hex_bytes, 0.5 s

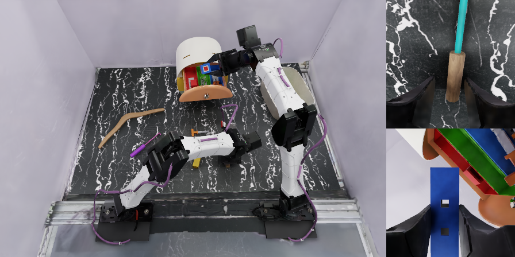R 39 665 656, -67 63 39, 24 68 -70, 32. L 115 933 385, -6 92 39, 100 5 5, 40. Camera 951, -2 86 50, 100 3 0

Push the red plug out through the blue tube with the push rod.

8177F97FA800800800FFF8027FB8018008008008E7
